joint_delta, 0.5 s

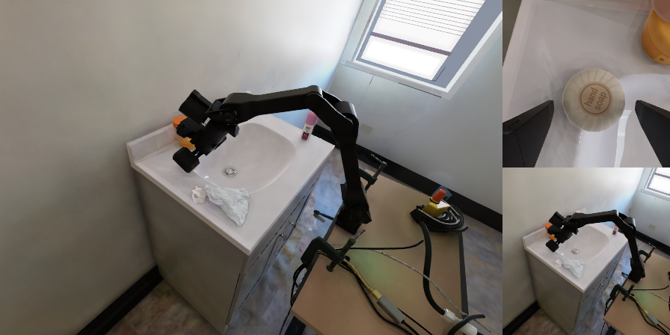R joints 24 120 97 -38 7 13, 481 189 37, 48 8 -87, 16 -99 0, 72. Camera 70 576 519, 35 -66 -66, -80 -57 15

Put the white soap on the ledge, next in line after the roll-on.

R499527504525500497501
